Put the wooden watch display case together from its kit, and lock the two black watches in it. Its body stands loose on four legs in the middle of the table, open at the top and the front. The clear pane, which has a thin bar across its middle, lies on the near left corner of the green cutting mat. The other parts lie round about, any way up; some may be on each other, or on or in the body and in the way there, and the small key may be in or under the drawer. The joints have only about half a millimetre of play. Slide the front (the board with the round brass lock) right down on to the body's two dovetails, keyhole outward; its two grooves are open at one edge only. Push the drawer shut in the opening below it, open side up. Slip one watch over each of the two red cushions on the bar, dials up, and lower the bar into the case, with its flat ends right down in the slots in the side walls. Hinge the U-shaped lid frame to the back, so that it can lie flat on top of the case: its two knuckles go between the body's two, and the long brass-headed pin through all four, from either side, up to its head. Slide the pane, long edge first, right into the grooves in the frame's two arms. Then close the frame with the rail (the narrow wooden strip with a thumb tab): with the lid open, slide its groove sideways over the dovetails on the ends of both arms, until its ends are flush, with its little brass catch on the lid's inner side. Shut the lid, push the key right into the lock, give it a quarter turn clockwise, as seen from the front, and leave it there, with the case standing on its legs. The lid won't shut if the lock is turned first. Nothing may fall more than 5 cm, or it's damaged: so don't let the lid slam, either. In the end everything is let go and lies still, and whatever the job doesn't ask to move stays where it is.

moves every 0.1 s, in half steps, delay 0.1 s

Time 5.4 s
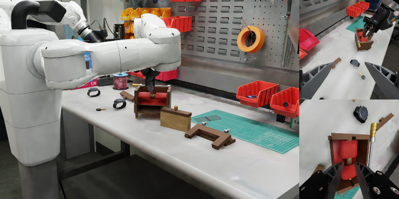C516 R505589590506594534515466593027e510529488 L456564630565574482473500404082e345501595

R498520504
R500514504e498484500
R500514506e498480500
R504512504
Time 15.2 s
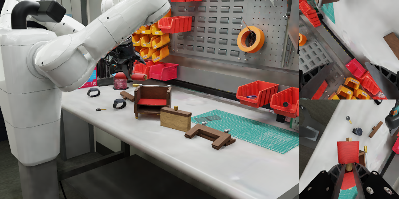C516 R481571581513594531533466588016e497495485 L490575646581550532441572537082e367495598

hold
hold
L512520493508514500500
L523538487516528501500
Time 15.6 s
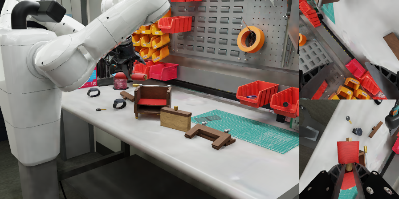C516 R481571581513594531533466588016e497495485 L491575646581549531442571540082e368496598

L517552489516532505500
L514548491516532505500
L508540494518532503500
L506536494520532503500
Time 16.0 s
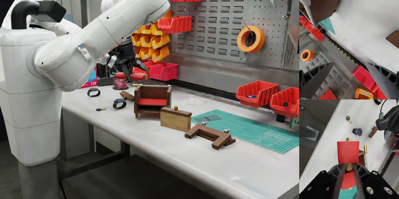C516 R481571581513594531533466588016e497495485 L495583642586547517453564561082e374500601

L500530496520530503500
Re492486494 L498524494520530503500
Re490486495 L494518494522530503500
R504500500 L492514494522528503500
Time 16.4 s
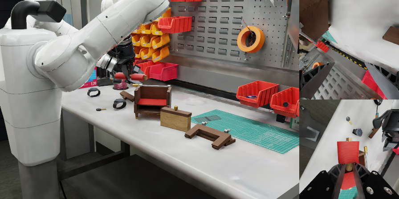C516 R481571581512594531533467588016e497494485 L495588639588547503469552580082e379503602

L488510495524528501500
L488508493524530501500
L481508491522530501500
L479506489522530501500
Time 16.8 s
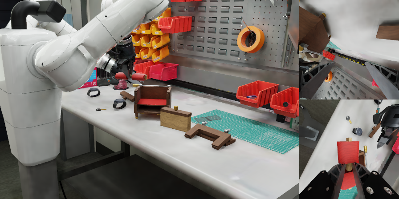C516 R482571581513594531533466588016e496493485 L493590637587549491489537592082e382504603

L475508485522530501500
Re490486495 L475506483522530501500
Re490486495 L469510482520530503500
R504498500 L465512482520532503500
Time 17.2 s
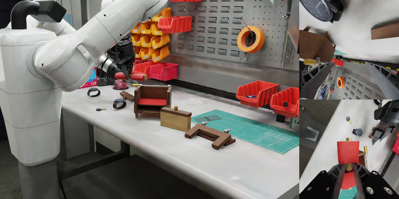C516 R481571581513594531533466588016e495492485 L487591632582552478513521597082e383505603

L459514480520532503500
L455516481518532505500
L449516481516534507500
L449516483516534507500
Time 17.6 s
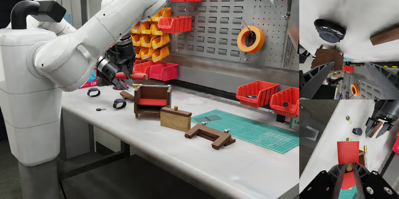C516 R482571581513594531533466588016e495492485 L479594627575558467534510594082e384505603

L447520487516530507500
L451518489512524507500
Re492488496 L459514492510520505500
Re492488496 L480506497506510502500
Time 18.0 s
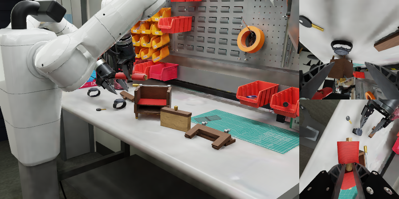C516 R481571581512594531533467588016e495491485 L468598624563565459552503585082e385505602

L484504497504508502500
L480506495504512504500
L480506495504510504500
L486506497504508502500
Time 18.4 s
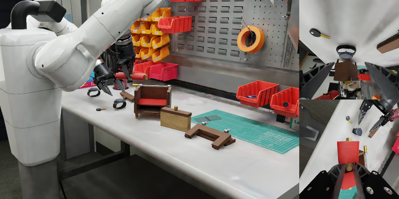C516 R482571581513594531533466588016e494490484 L464600623559568456559502581082e385504602

L486504497504508502500
L488504497504508502500
L486504499502506502500
L486502499502506502500
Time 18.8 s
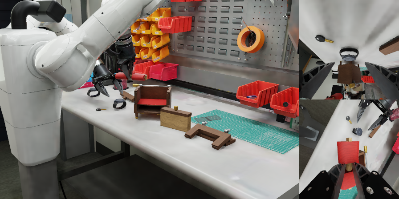C516 R481571581513594531533466588016e494490484 L461601622555570455563501578082e386504602

Re492490496 L492502498
Re492490496
hold
hold
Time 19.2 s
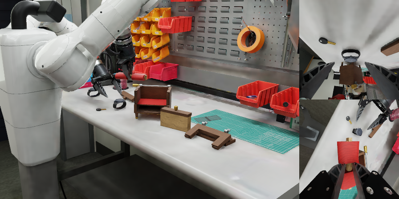C516 R481571581513594531533466588016e493489484 L459601622553571454564501576082e386504602

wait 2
L506518498
L514536493
L510530491
L510522491
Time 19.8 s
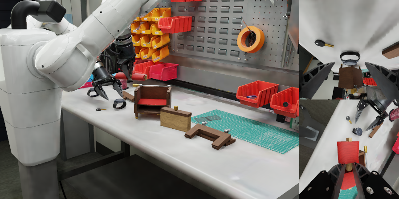C516 R482571581513594531533466588016e493489484 L461605621553571454564501577082e387506602

L512522493
L512524491
L510518491
L510514493
